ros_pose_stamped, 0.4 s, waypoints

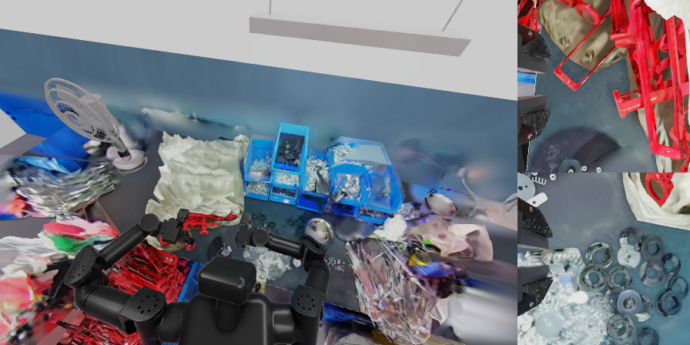R 408 -17 86, 27 -2 -96, -10 -99 -1, 20. L 378 308 139, 17 -3 -99, -17 -99 0, 26. Camera -48 -65 1234, 66 -2 -75, 1 -100 3
right_pose: {position: {x: 0.4082, y: -0.0169, z: 0.0863}, orientation: {x: 0.989, y: -0.051, z: 0.138, w: 0.004}}
right_gripper: {position: 0.0197}
left_pose: {position: {x: 0.3782, y: 0.3085, z: 0.1391}, orientation: {x: 0.993, y: -0.083, z: 0.084, w: 0.009}}
left_gripper: {position: 0.0263}

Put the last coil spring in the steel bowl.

right_pose: {position: {x: 0.3847, y: 0.1140, z: 0.0661}, orientation: {x: 0.982, y: -0.121, z: 0.147, w: 0.017}}
right_gripper: {position: 0.0206}
left_pose: {position: {x: 0.3781, y: 0.3084, z: 0.1390}, orientation: {x: 0.993, y: -0.083, z: 0.084, w: 0.009}}
left_gripper: {position: 0.0260}
